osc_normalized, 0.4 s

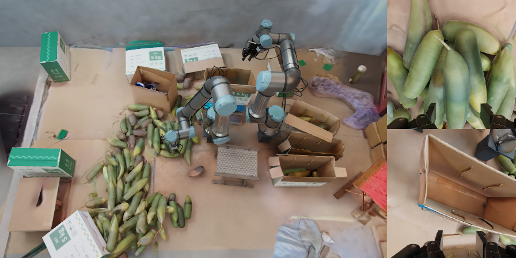R 433 -32 462, -14 30 -94, -25 91 33, 50. L -86 525 217, 43 8 -90, -22 98 -2, 65. Camera -949 364 2039, 45 0 -89, 0 -100 0

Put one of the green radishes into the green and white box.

[0.005, -0.071, 0.017, 0.036, 0.050, -0.212, -0.14, -0.061, -0.022, -0.034, 0.019, -0.044, 0.033, -0.50]
